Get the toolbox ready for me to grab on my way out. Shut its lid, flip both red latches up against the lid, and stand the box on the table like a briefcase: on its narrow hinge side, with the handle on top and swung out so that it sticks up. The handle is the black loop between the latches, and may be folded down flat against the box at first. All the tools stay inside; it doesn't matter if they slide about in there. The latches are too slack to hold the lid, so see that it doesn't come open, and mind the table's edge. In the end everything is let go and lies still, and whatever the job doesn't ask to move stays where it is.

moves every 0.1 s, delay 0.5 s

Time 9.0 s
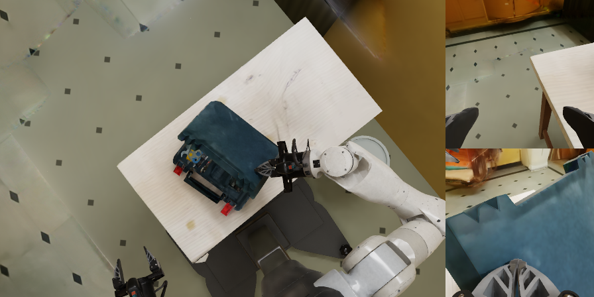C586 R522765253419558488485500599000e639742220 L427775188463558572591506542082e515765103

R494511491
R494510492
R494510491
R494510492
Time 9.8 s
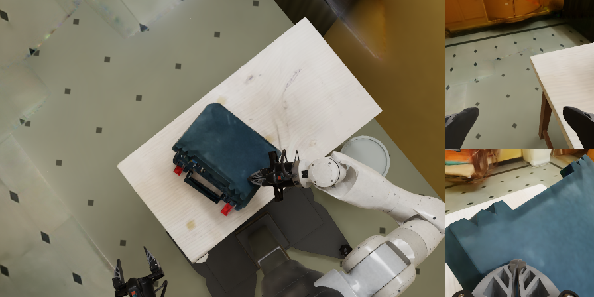C586 R517774246420559488485500599000e638744219 L427775188463558572591506542082e515765103

R496514495
R496513494
R496513495500500499500
R496512495
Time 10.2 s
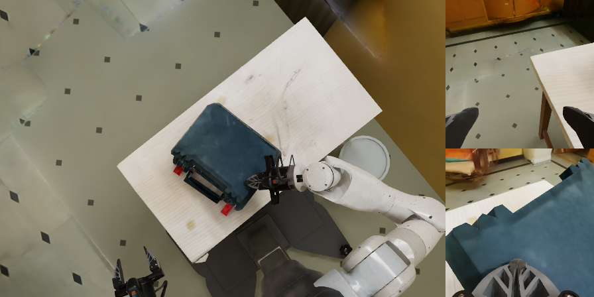C586 R515779243421560488485500599000e637746219 L427775188463558572591506542082e515765103

R497507497
R498507498
R498508499
R498510498
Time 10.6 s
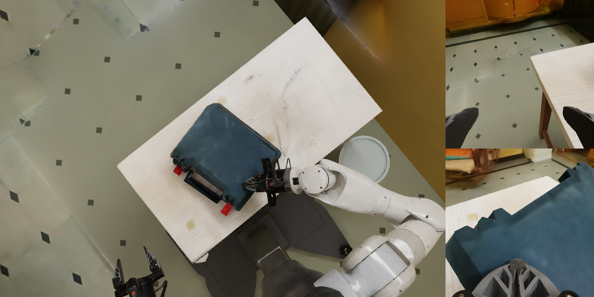C586 R514784241421560488485500599000e636747218 L427775188463558572591506542082e515765103

R498509498
R498508498
R498507499
R498506499
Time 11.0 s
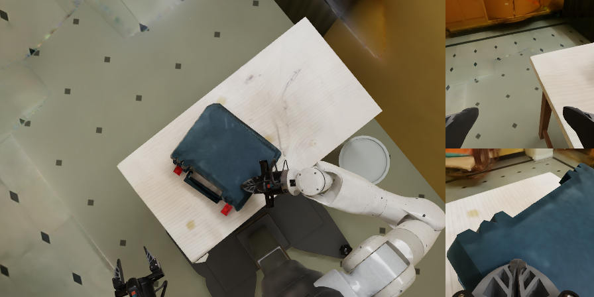C586 R513788240421561488485500599000e635748218 L427775188463558572591506542082e515765103

R498506499
R499505499
R499505499500500499500
R499505499
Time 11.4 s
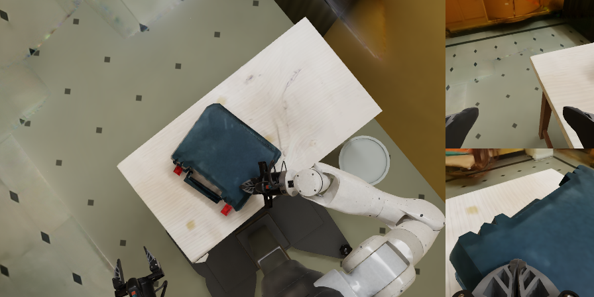C586 R512791239422561488485500599000e635749217 L427775188463558572591506542082e515765103

R498504500
R499503500
R499502500
R499503500
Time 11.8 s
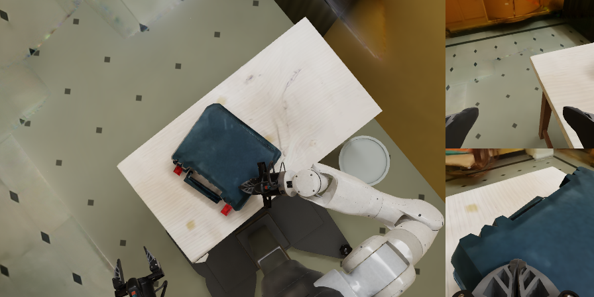C586 R512793238422561488485500599000e634749217 L427775188463558572591506542082e515765103

R499504499
R499504500
R499503500
R499503500
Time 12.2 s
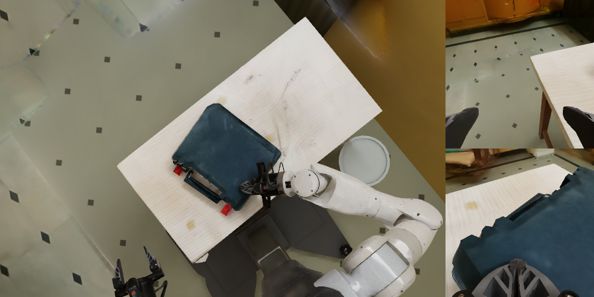C586 R511795238422562488484500599000e634750217 L427775188463558572591506542082e515765103

R499503500
R500504500
R500504500
R500503500
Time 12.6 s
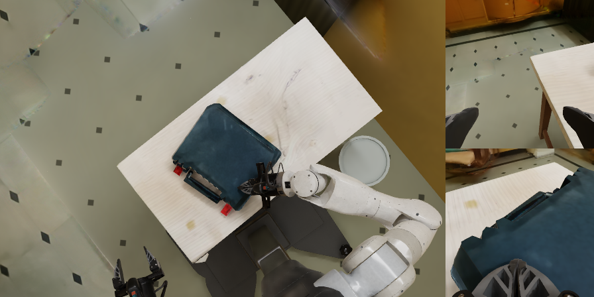C586 R511796238422562488484500599000e633750217 L427775188463558572591506542082e515765103

R500502500
R500502500
R501502500
R501502500
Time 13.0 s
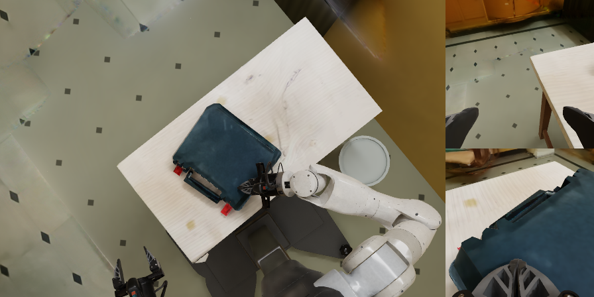C586 R511797238422561488484500599000e633750217 L427775188463558572591506542082e515765103

R501502500
R501502500
R501502500
R501502500
R501502500
R501502500
R501502500
R501502500
R505497501500500499514
R508493501500500499511
R509488502500500500508
R508485501
R509485501
R508486500
R508486500
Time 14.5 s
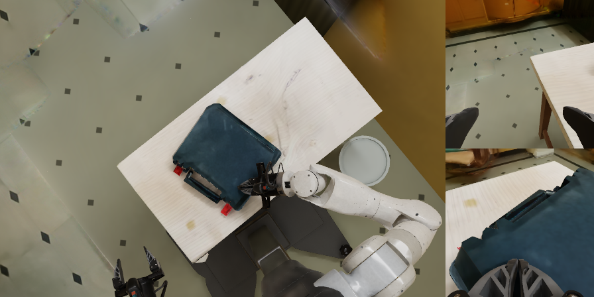C586 R512797238422562488485500599007e634750216 L427775188463558572591506542082e515765103

R507486501
R509489502501500500515
R512491502501500500515
R513492501500499501508
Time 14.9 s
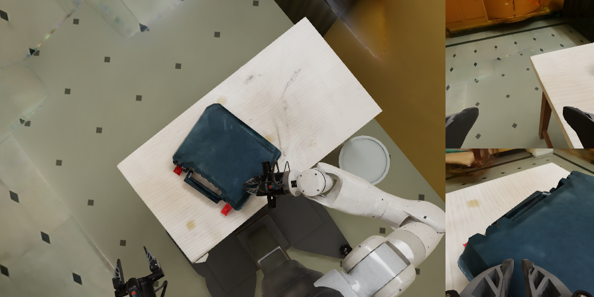C586 R516793239422562488485501599011e637747216 L427775188463558572591506542082e515765103

R513492502
R513493503
R512492503
R512492502
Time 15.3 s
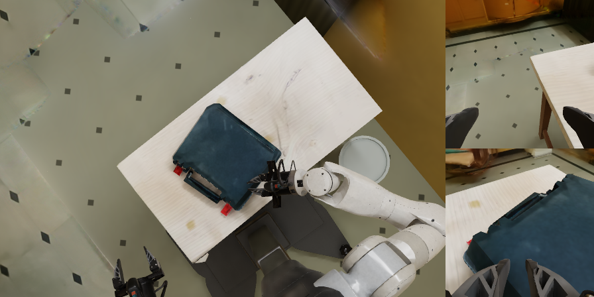C586 R520789240422562489486500599022e640743215 L427775188463558572591506542082e515765103

R510493502
R511495502501500500514
R512495503501500501514
R513496502500499501508
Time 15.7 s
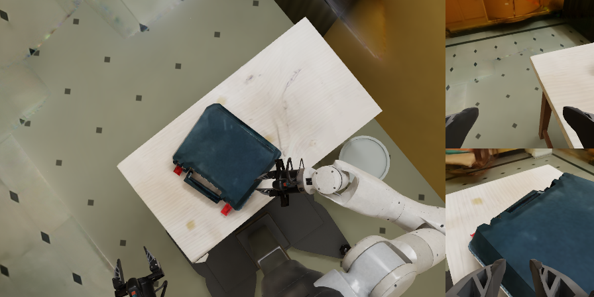C586 R525787241422562488485501599026e644739212 L427775188463558572591506542082e515765103

R513497503
R513498504
R513497504
R514497504
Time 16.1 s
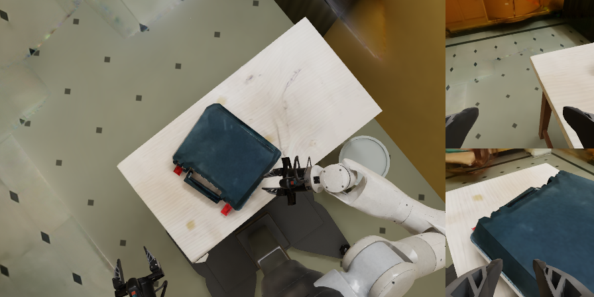C586 R530785242422562489486500599035e646736209 L427775188463558572591506542082e515765103

R512497504
R512498504500500500515
R513497504501500500515
R514497504501500501508e501499488
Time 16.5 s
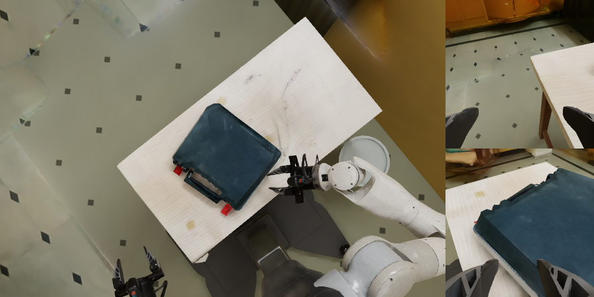C586 R536785244422562488485500599040e648734206 L427775188463558572591506542082e515765103

R513498504
R513498505
R513497504
R513497504
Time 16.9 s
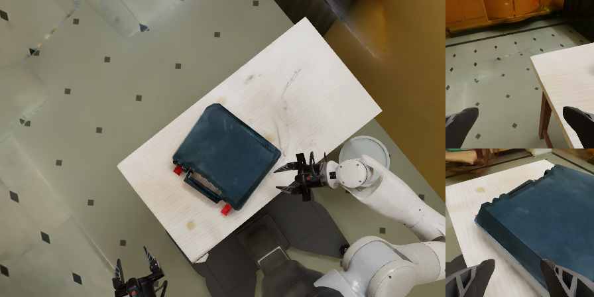C586 R542785245423562488485501599050e649732202 L427775188463558572591506542082e515765103

R512498504
R513498504500500500514
R513497504500500500514
R513497504500500500508
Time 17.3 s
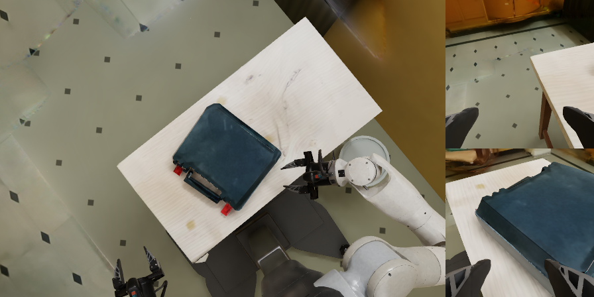C586 R547785247422562488485500599054e650731199 L427775188463558572591506542082e515765103

R513497504
R513497504
R513498504
R513498504
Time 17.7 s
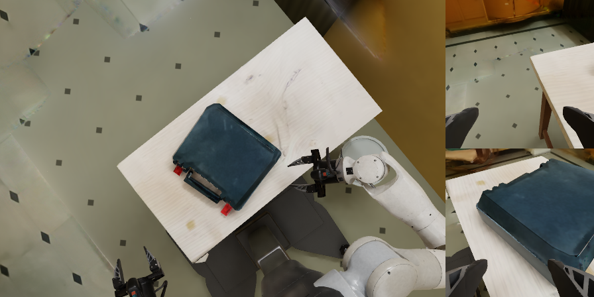C586 R553784249422562488485500599064e651729196 L427775188463558572591506542082e515765103

R513497504
R511497504501500501514
R510498503501500501514
R509498502500499500508
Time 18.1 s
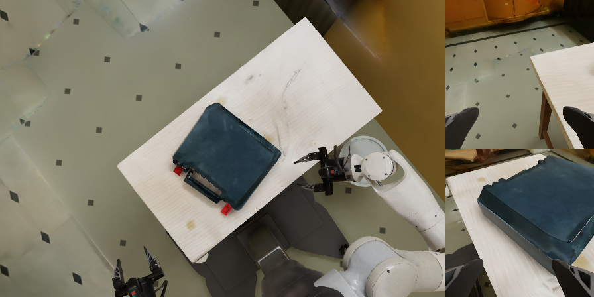C586 R559784250423562488485501599068e651728194 L427775188463558572591506542082e515765103

R508497502
R507497503
R506498502
R505498502
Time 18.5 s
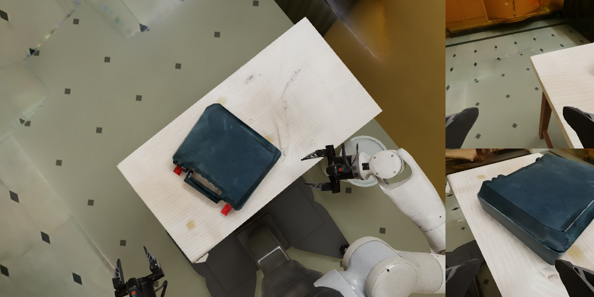C586 R564784252422562488486500599078e651727193 L427775188463558572591506542082e515765103

R504497502
R504497501
R504498501
R504498501
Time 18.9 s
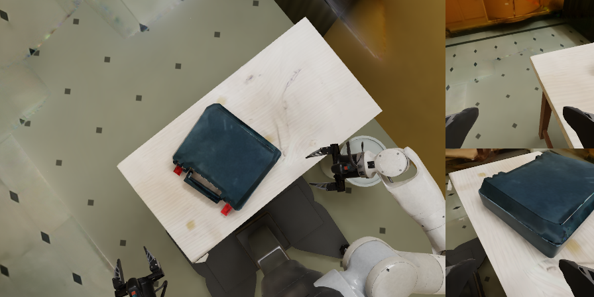C586 R567784253423562488485501599082e652727192 L427775188463558572591506542082e515765103

R503497501
R502497501
R502498501
R503498501
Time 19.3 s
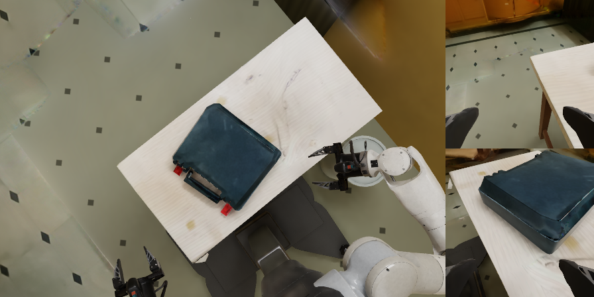C586 R569784254423562488485501599082e652726192 L427775188463558572591506542082e515765103

R503498501
R503497501
R502497500
R502498500
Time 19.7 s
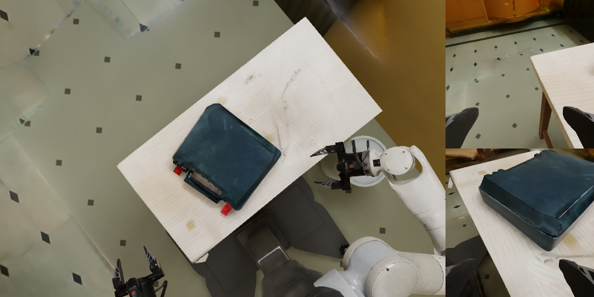C586 R571784254423562488485501599082e652726192 L427775188463558572591506542082e515765103

R503498501e502494501
R503498501e503493501
R501498501
R499498500
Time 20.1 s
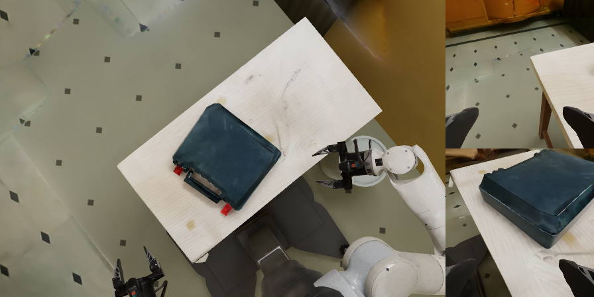C586 R572784255423562488485501599082e652726192 L427775188463558572591506542082e515765103

R499497500
R499497500
R498497500
R498498499
